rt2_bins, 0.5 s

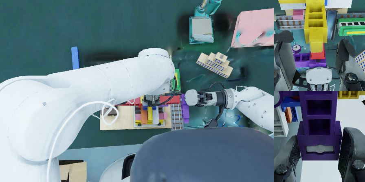R 361 -150 154, 4 100 2, 1 -2 100, 43. L 367 -10 252, 2 -2 -100, 100 -5 2, 42. Camera 170 52 1050, 26 -2 -97, -7 -100 0

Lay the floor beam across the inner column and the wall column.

0 128 133 128 128 128 128 255 128 128 128 128 128 128 166
